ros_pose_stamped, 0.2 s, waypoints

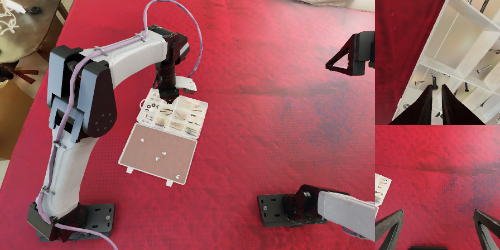R 279 -351 319, 48 0 -88, 2 -100 1, 90. L 389 51 32, -8 0 -100, -99 -14 8, 12. Camera 50 12 562, 40 -4 -92, -5 -100 2
right_pose: {position: {x: 0.2787, y: -0.3506, z: 0.3194}, orientation: {x: 0.968, y: 0.010, z: 0.249, w: 0.001}}
right_gripper: {position: 0.0896}
left_pose: {position: {x: 0.3885, y: 0.0510, z: 0.0324}, orientation: {x: 0.754, y: -0.656, z: -0.031, w: 0.028}}
left_gripper: {position: 0.0116}

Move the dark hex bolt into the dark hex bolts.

right_pose: {position: {x: 0.2787, y: -0.3504, z: 0.3194}, orientation: {x: 0.968, y: 0.010, z: 0.249, w: 0.001}}
left_pose: {position: {x: 0.3904, y: 0.0512, z: 0.0235}, orientation: {x: 0.755, y: -0.655, z: -0.028, w: 0.026}}
left_gripper: {position: 0.0106}
